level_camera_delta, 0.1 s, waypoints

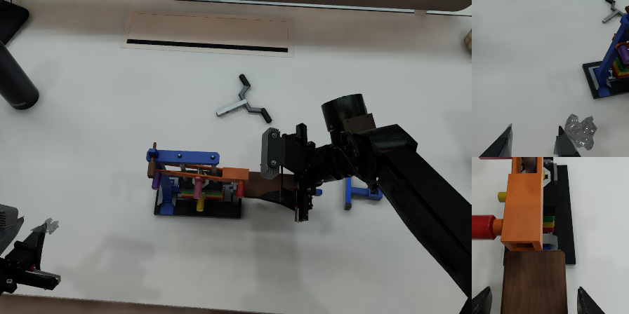R 55 677 271, -73 68 5, 7 0 100, 60. L -279 556 152, 18 58 80, 97 0 -23, 32. Camera 765, 0 91 42, 100 0 0

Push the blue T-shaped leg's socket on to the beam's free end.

R498497499501499501501 L500499500500500500501
